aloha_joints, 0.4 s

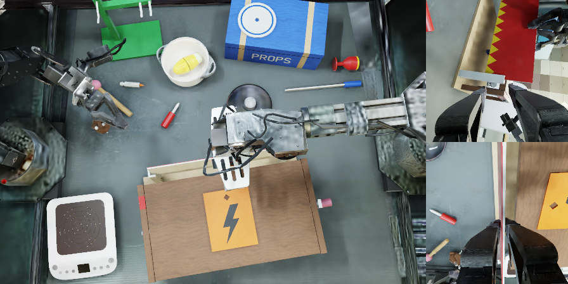R joints 2 18 -11 0 78 176, -29 2 166, -1 7 -100, -99 -14 0, 3. L joints 63 -3 62 -76 77 58, 56 213 132, -53 -79 -30, -15 -26 95, 27. Camera -163 12 949, 21 1 -98, -2 -100 -1
[1.093, -0.049, 1.080, -1.321, 1.341, 1.011, 0.43, 0.040, 0.318, -0.195, 0.004, 1.360, 3.067, 0.05]

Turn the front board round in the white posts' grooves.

[1.093, -0.049, 1.080, -1.321, 1.341, 1.011, 0.42, 0.040, 0.342, -0.169, 0.004, 1.325, 3.066, 0.00]
